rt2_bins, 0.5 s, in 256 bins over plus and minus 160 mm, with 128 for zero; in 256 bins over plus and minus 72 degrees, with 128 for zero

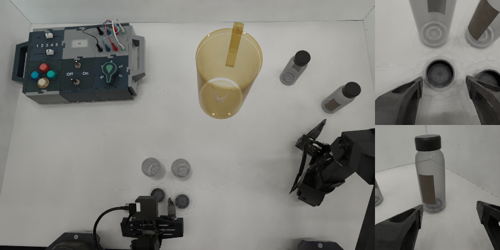R 363 -372 64, 86 -49 -16, -50 -87 -1, 66. L 161 111 34, 65 0 -76, 1 -100 1, 55. Camera 165 -3 835, 26 5 -96, 2 -100 -4

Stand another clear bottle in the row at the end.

0 128 128 128 128 128 128 0 123 128 136 128 128 128 42
